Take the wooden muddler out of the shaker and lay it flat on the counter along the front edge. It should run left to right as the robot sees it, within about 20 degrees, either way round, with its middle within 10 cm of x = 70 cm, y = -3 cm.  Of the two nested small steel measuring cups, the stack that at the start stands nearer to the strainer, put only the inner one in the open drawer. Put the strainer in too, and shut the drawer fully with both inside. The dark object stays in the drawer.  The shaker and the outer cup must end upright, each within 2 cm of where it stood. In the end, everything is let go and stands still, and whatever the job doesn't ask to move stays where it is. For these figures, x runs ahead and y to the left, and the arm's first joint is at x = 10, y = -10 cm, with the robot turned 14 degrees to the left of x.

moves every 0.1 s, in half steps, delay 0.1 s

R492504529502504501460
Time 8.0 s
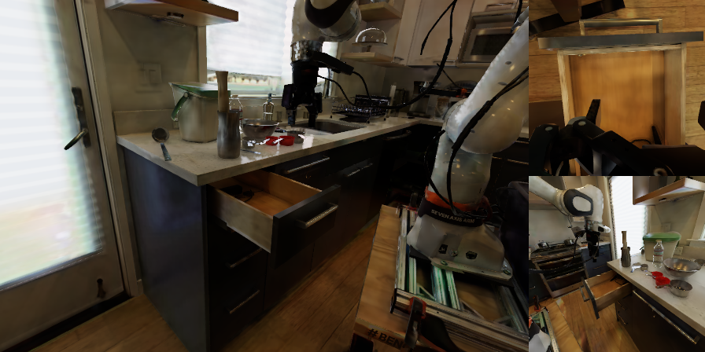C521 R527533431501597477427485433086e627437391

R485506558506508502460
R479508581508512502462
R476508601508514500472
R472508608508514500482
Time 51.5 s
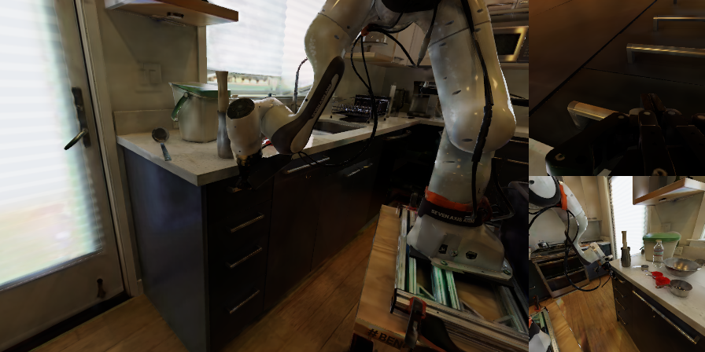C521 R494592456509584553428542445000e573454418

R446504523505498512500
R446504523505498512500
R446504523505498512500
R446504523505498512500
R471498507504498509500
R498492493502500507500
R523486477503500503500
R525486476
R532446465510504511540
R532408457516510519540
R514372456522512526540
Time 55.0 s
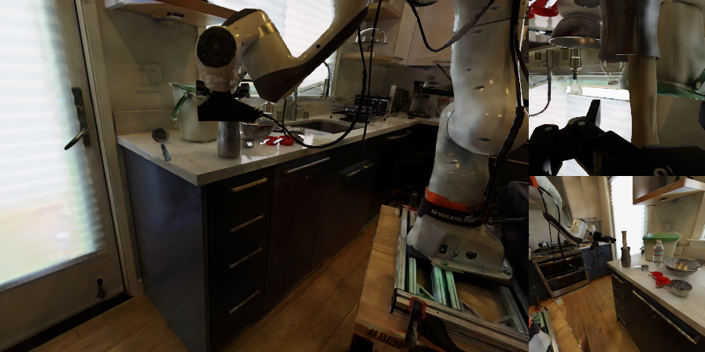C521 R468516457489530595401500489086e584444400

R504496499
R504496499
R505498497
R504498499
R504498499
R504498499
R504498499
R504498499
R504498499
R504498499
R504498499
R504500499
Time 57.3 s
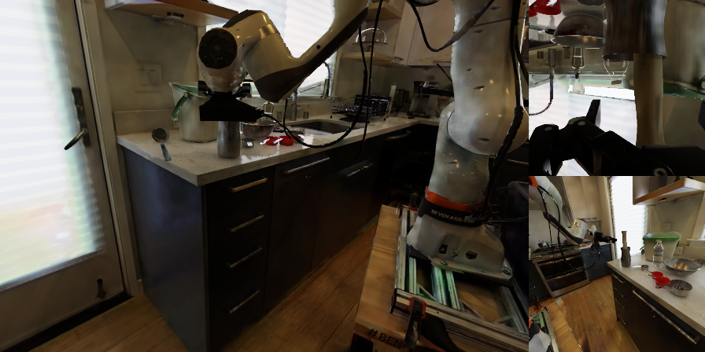C521 R470516461491529595401501490086e584444401

R492528572501496502500
R486530569
R481532565
R480530544
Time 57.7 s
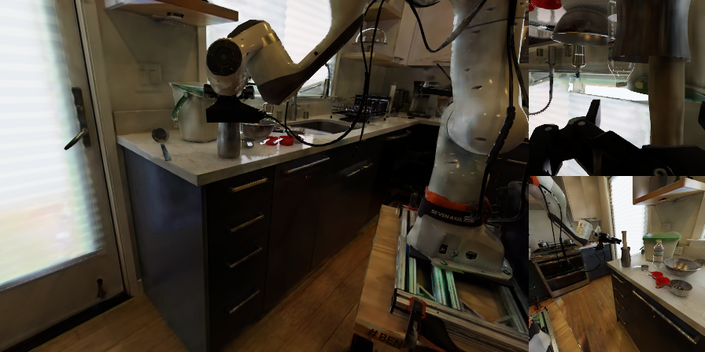C521 R471518471491528596401502490086e584444403

R479524526497498505500
R478518513497498505460
R478512507498498506460
R478512507498498506460
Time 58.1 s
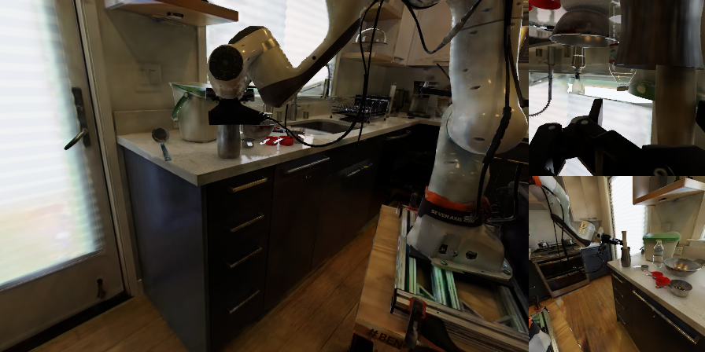C521 R471520474491528596401503490078e583445404

R478512507498498506460
R480510507498498506460
R483508508499500504460
R488504507499500504460
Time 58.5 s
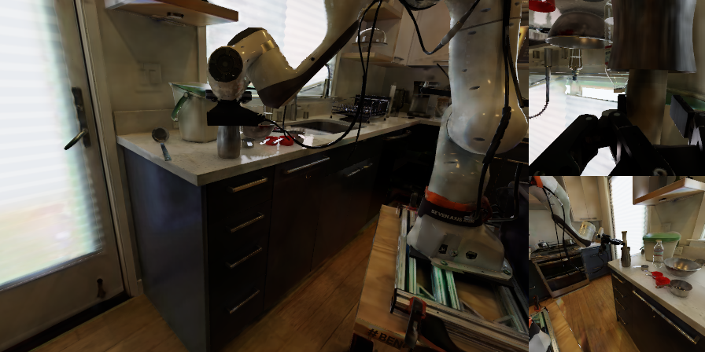C521 R470521474489528595401501489039e583445405

R493502504499500502465
R498504501498500499465
R500504500498500499465
hold
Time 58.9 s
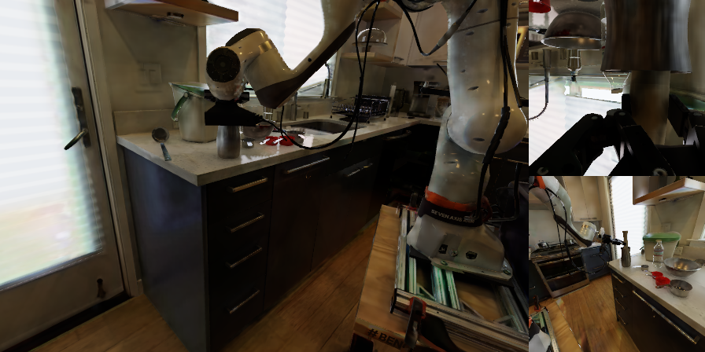C521 R468521475489528595401500489035e582446405

R502504499
R502502499
R502502499
R508488502
R513472505
R515432506
R517394505
R516356500
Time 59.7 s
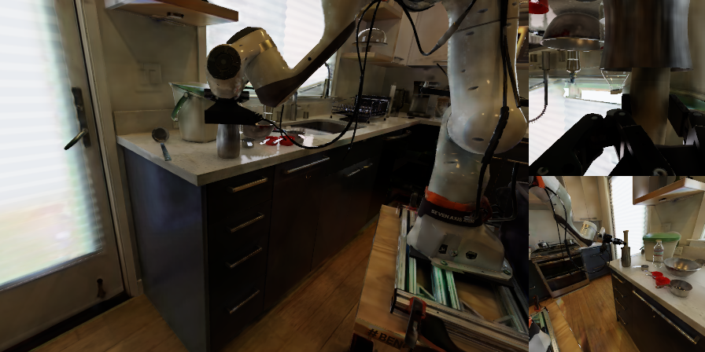C521 R468519476489529595401499489035e583445405

R517336496
R518330494
R520334495
R520340495
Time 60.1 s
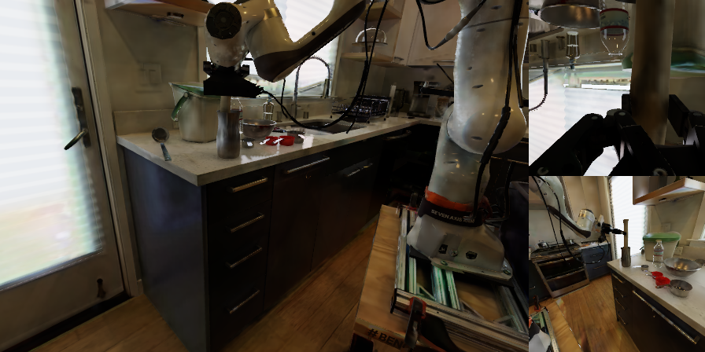C521 R468499477488529595401498489035e589442403

R519344497
R517386496
R519428499
R519464499500502494490
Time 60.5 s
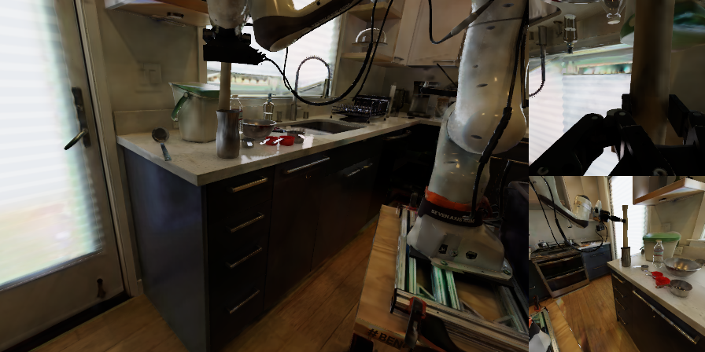C521 R468480476487529595401497487035e594440401

R519482499500504494490
R519484499500504494490
R517482496500502494490
R517482498
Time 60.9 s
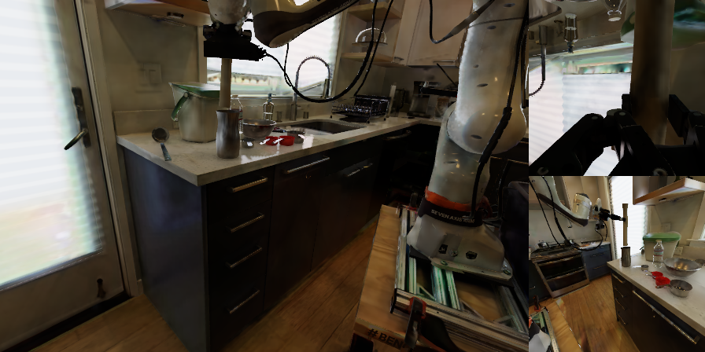C521 R468479476488530595401498487035e594440400

R515482498
R513488497
R509494498
R503500497
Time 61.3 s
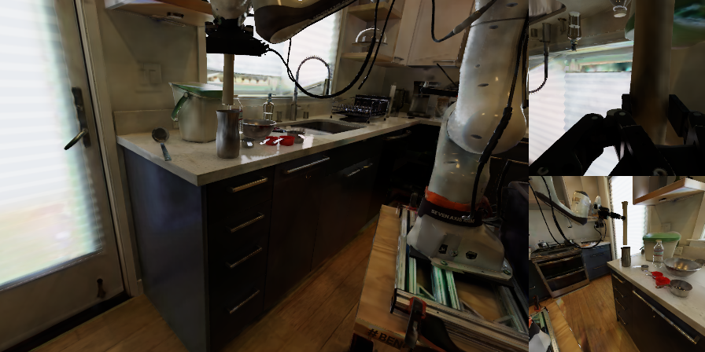C521 R470476476489530595401500488035e595440400

R501504498
R501504498
R501504498
R501504498
R501504498
R501504498
R501504498
hold
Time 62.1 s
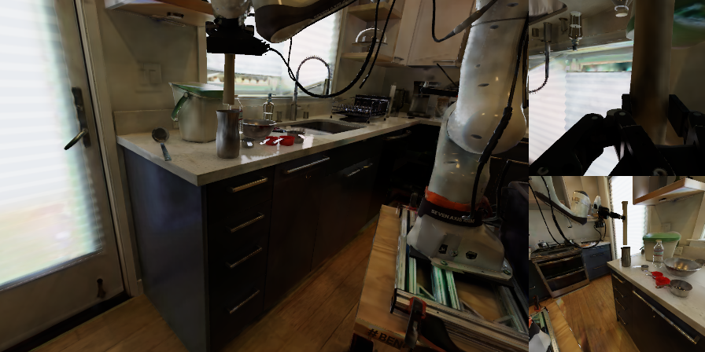C521 R470477476489530595401501488035e596440400

hold
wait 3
R527500509486508507490
R553500518472514511490
R577498528461518515490
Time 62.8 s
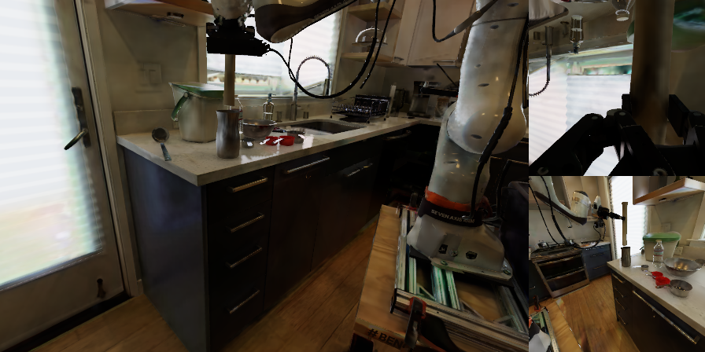C521 R471478476490534594400499490035e597440400

R588492535457520514490
R587500537457518516490
R580510535455516515490
R571528535454514517490
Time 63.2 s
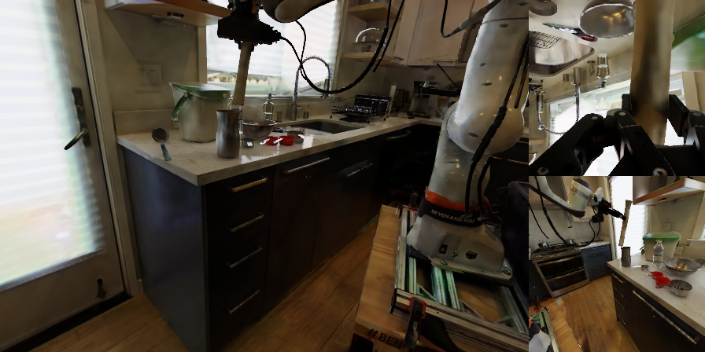C521 R484478480499553585400491504035e603438399

R565540536454514517490
R559552536456516518490
R556558537456516518490
R550566538456516518490
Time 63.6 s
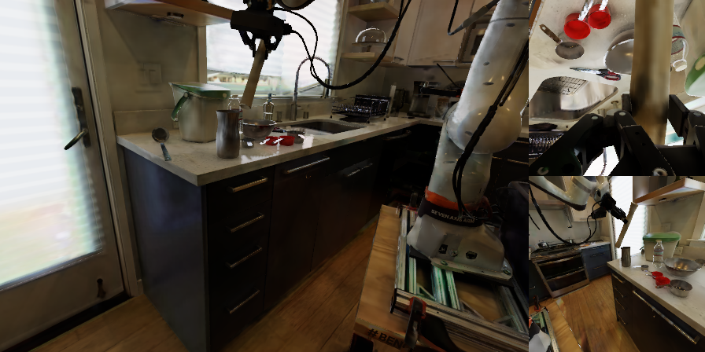C521 R495485485503572569403487518035e607437399

R548568537456516519490
R546570539456516519490
R546570539456518519490
R546572539456518519490
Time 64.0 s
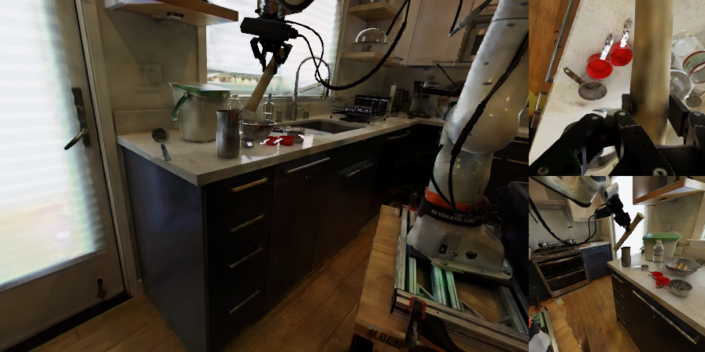C521 R504496489504587549406486532035e609437401

R543572540456518519490
R524550535471512515490
R520554536471512515490
R520562536469514517490
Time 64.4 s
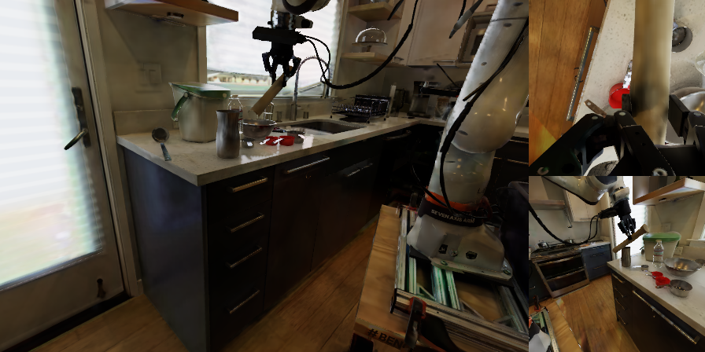C521 R512506493501596529411488544035e609437403

R513550530476512514490
R519558540474514514490
R519566538471514515490
R516560535474512514490
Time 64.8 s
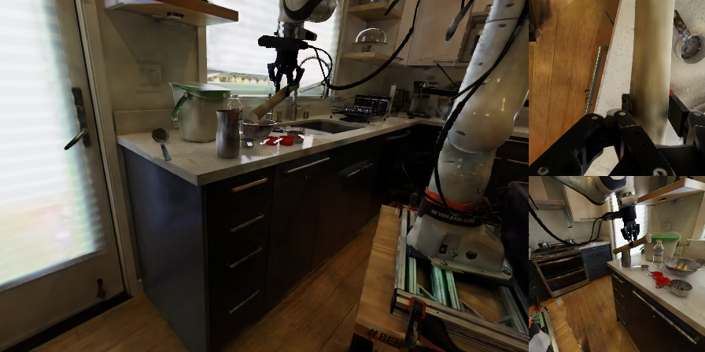C521 R516514495497599513415491551035e608438406

R515570537474514512490
R513578537474514512490
R510584534474516514490
R506590533476514512490
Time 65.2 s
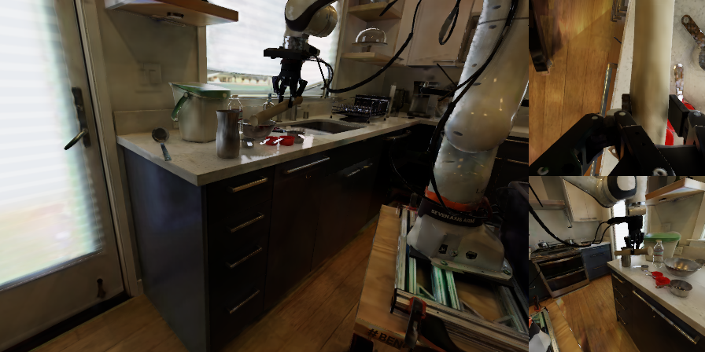C521 R519525497493600498419495558035e605439410

R500594531480512511490
R497598528483512510490
R494574523490510508490
R494574523490508506490
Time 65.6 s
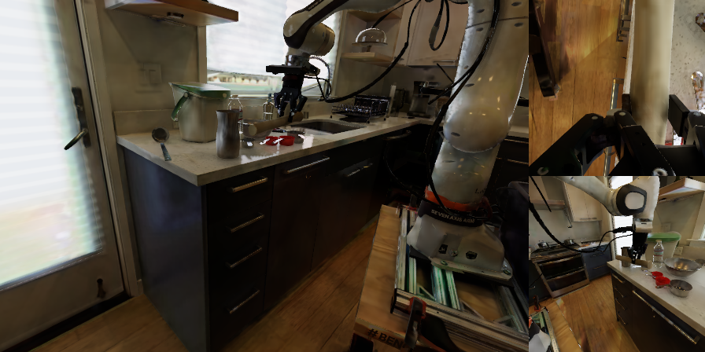C521 R520539498488598486422499563035e600441416

R492576523492508508490
R492580525492510508490
R495566526494508507490
R497560528497506505490
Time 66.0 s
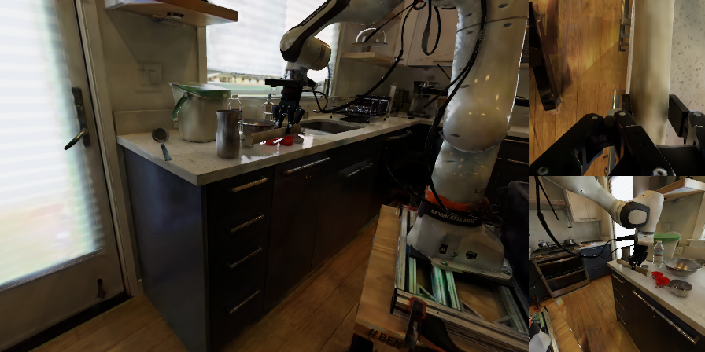C521 R519550498486597481424502565035e596443420

R495552528499504504490
R494546530
R495540528
R495534528503504503490
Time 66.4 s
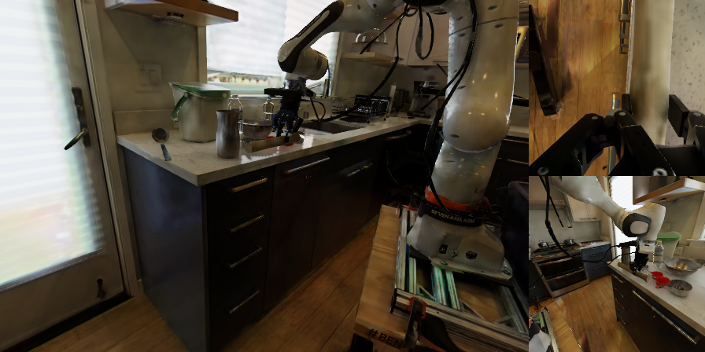C521 R519558498486597479424503565035e593446423

R495528526503504503490
R496524524503504505490
R494522521503504505490
R496524522
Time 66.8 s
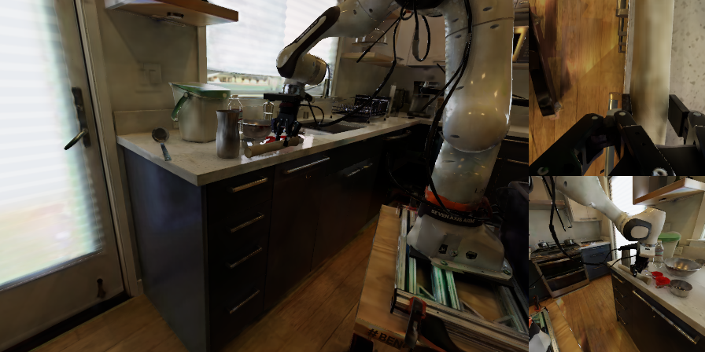C521 R518562499485597479424503565035e591447424

R496524522
R497520520
R497514518
R499510518
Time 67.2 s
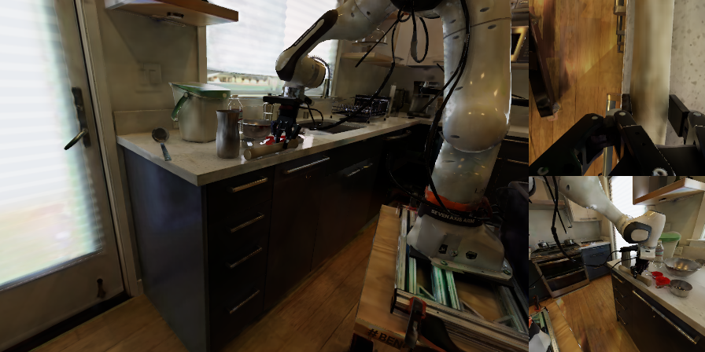C521 R518564500485597479424502565035e590447425

R499508518
R499508518
R499508518
R500508516
R501508511
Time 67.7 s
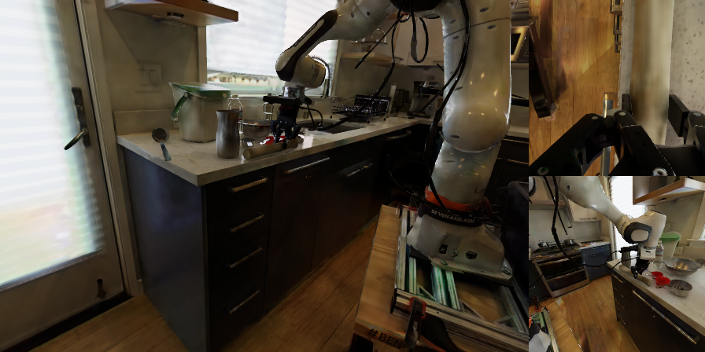C521 R518564501484597480425501566035e590448425

R502508507
R501508504
R501508502
R501508502
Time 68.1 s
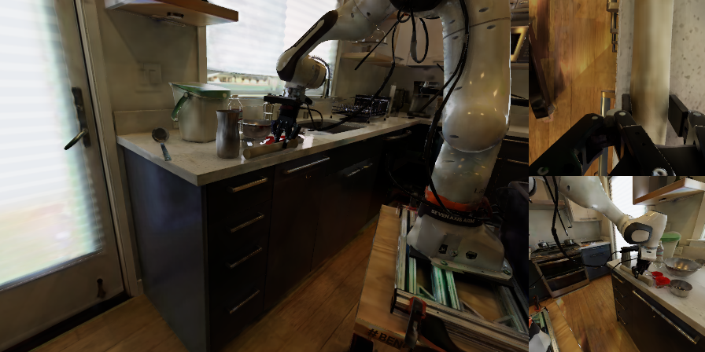C521 R518564502483597481425500567035e590448426

R501508502499500498514
R501508502501500498514
R501508502501500498514
R499506502499500498507
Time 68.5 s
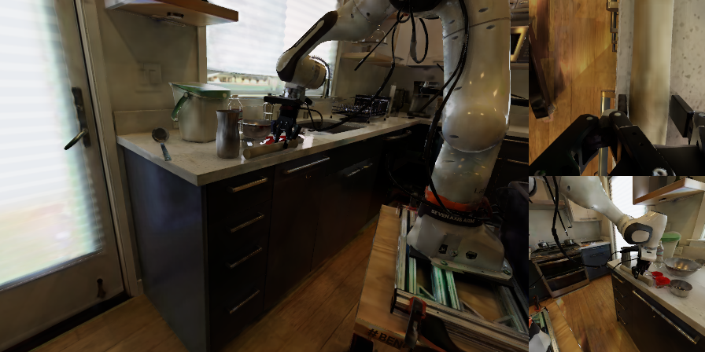C521 R518565502483597481426500567046e590448426

hold
R498490499
R496488501
R498488499
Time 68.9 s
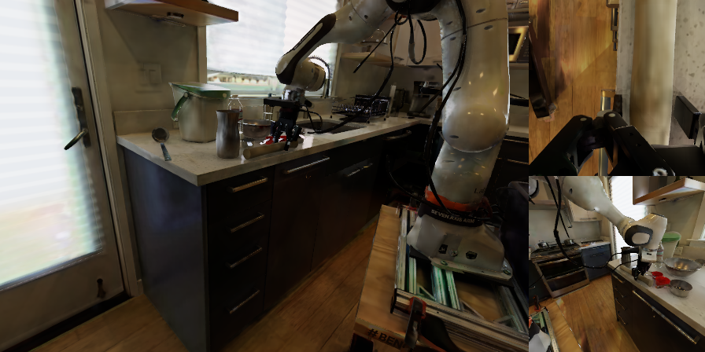C521 R518566502484597481426501567049e589448427

R501492496
R503494495
R504496493
R503496495
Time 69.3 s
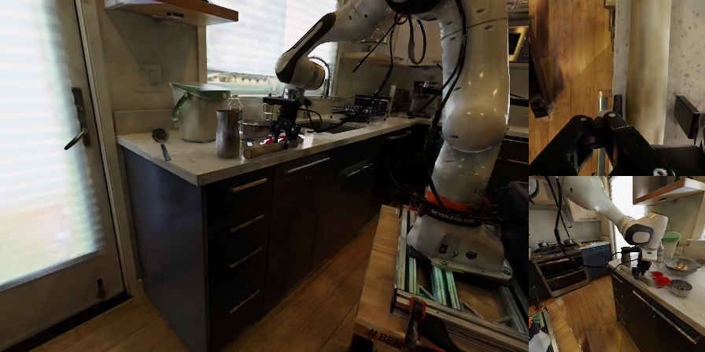C521 R517565503483597481425501567049e589448427

R503494497
R507446496
R510398494
R533364478
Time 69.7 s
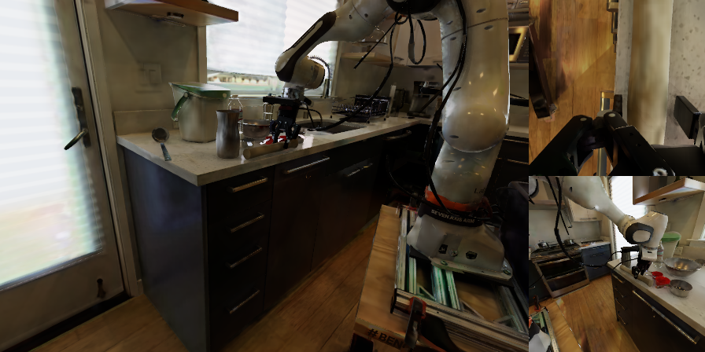C521 R517563502484597479425502566049e590448426

R554350460
R577358442
R591372429
R574420439
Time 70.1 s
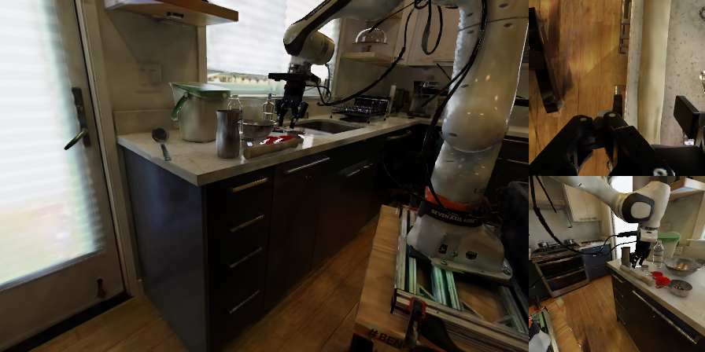C521 R523541498484597479424502565049e599442418

R549462455
R528496472
R515514483
R508518492
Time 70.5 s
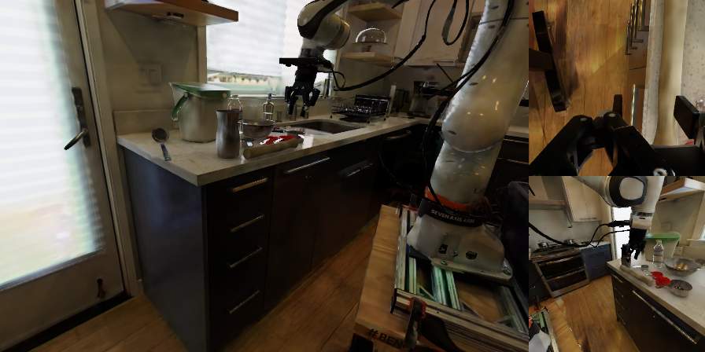C521 R530532493484597480424501565049e608438410

R505512497
R499504502
R497498503
R497496503
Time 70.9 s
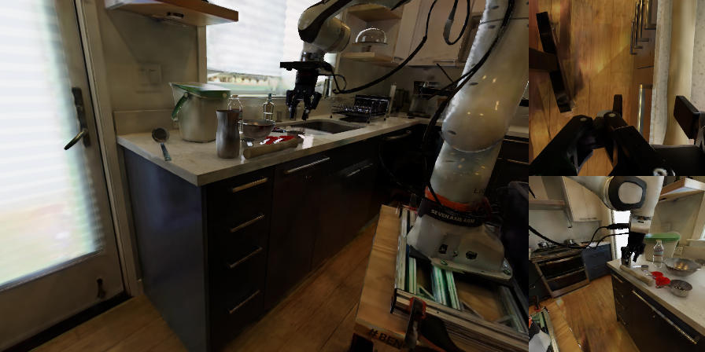C521 R531534492485597479425503566049e608438410

R498494501
R498496499
hold
hold
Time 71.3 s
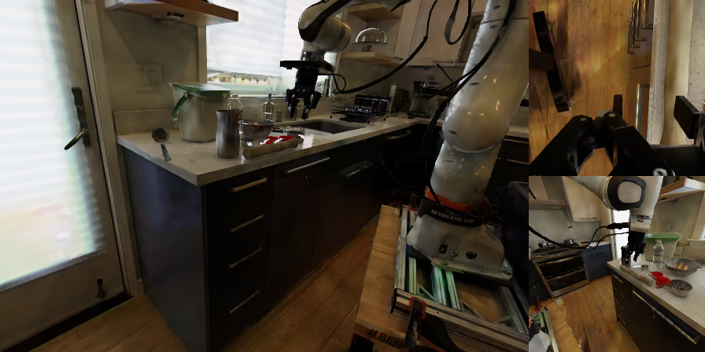C521 R531533492484597480426501567049e609438410

hold
hold
hold
hold
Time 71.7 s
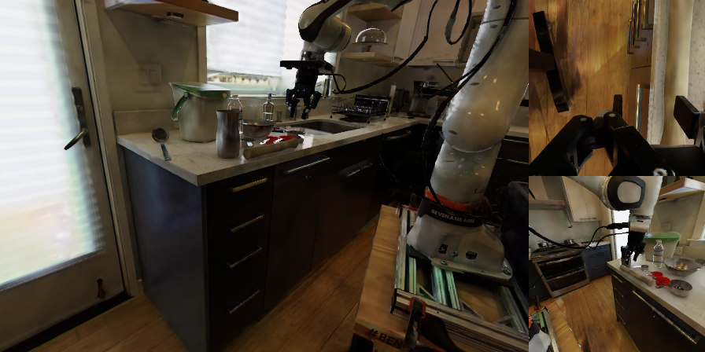C521 R531534492484597480426501567049e609438410

hold
hold
hold
hold
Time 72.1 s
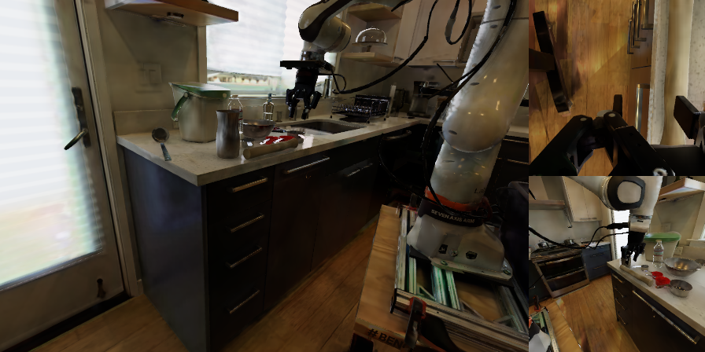C521 R531534492484597480426501567049e609438410

hold
hold
hold
hold
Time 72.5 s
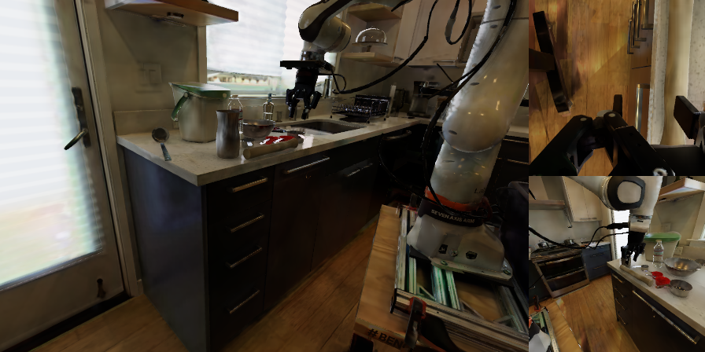C521 R531534492484597480426501567049e609438410

done
